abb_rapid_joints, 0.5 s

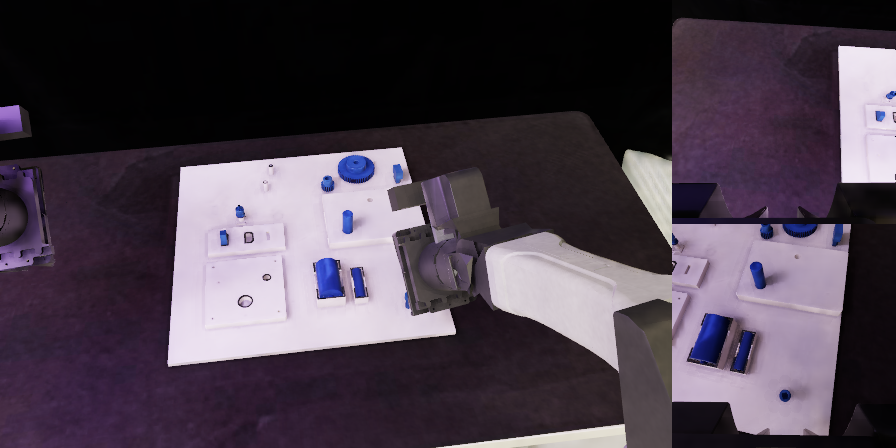R joints 5 78 42 -15 -1 1, 315 -214 68, 62 8 -78, 10 -99 -3, 29. L joints -4 87 78 -41 -3 -3, 378 227 192, 64 0 -77, 0 -100 0, 25. Camera -128 -10 731, 67 -14 -73, -21 -98 -1
T_ROB_R: MoveAbsJ [5.4,77.8,41.8,-15.0,-1.3,0.9], vmax, fine, tool0;
T_ROB_R: g_MoveTo 29.0;
T_ROB_L: MoveAbsJ [-4.2,86.8,77.9,-41.5,-2.8,-3.2], vmax, fine, tool0;
T_ROB_L: g_MoveTo 25.1;

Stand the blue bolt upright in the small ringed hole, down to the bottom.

T_ROB_R: MoveAbsJ [6.5,76.5,39.1,-10.1,0.0,0.4], vmax, fine, tool0;
T_ROB_R: g_MoveTo 28.5;
